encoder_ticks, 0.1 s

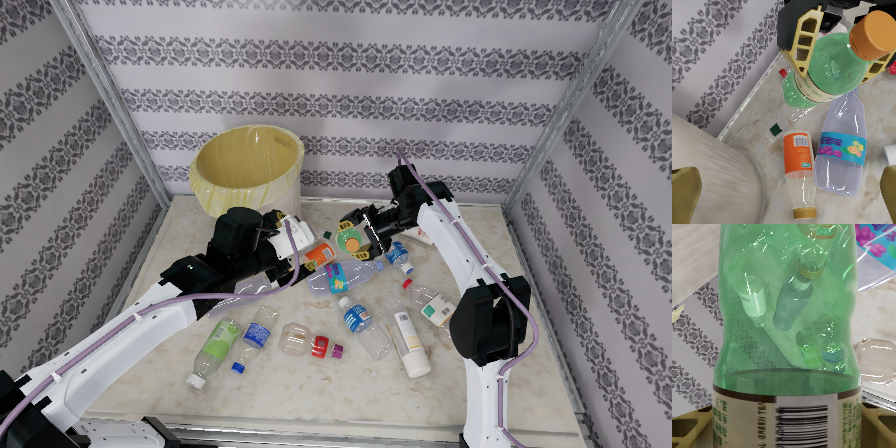R joints 15 124 121 -68 -49 59, 418 -45 221, -1 79 -61, -54 -51 -67, 56. L joints -31 80 69 -19 6 32, 363 62 280, 69 -53 -50, -73 -53 -43, 92. Camera -65 -26 848, 65 1 -76, 3 -100 1
2216,3455,3424,1278,1486,2721,56,1699,2953,2837,1831,2118,2410,92

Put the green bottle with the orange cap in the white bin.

2233,3464,3471,1252,1399,2860,15,1647,2912,2766,1984,2142,2496,93
